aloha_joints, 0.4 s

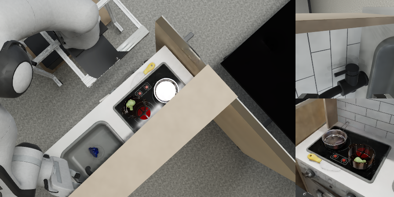R joints -70 32 15 -122 76 124 0, 424 -370 103, 78 42 -47, -51 -2 -86, 50. Camera 418 -10 1217, -4 2 -100, 67 74 -1
[-1.220, 0.565, 0.262, -2.125, 1.329, 2.159, -0.007, 0.64]

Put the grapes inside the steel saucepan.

[-1.202, 0.473, 0.233, -2.208, 1.183, 2.204, -0.047, 0.63]
